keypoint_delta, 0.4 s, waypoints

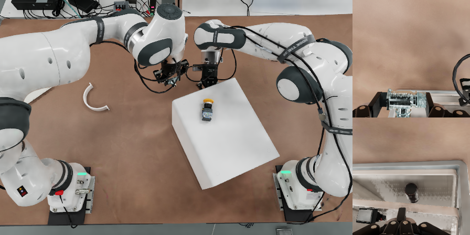R 150 921 445, -2 59 -81, 97 21 13, 0. L -24 765 461, 0 100 -1, 91 1 40, 61. Camera 1024, -1 93 36, 100 1 0

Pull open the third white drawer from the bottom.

R484439526496481489496481488 L500500500463500484537500516
